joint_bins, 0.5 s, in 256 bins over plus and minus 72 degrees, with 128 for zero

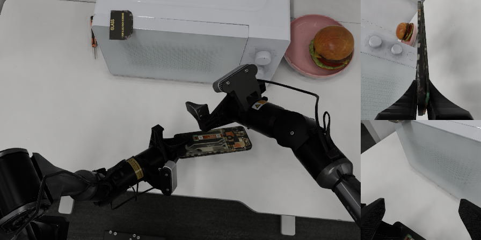R joints 29 80 -54 47 23 -45, 317 -54 248, 50 63 -60, 68 -71 -18, 98. L joints -57 107 -24 -6 -58 65, 246 -8 122, 63 -71 -32, -52 -8 -85, 9. Camera 6 -22 942, 34 3 -94, 9 -100 0

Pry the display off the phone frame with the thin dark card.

141 131 122 139 102 153 254 120 130 126 110 132 99 4
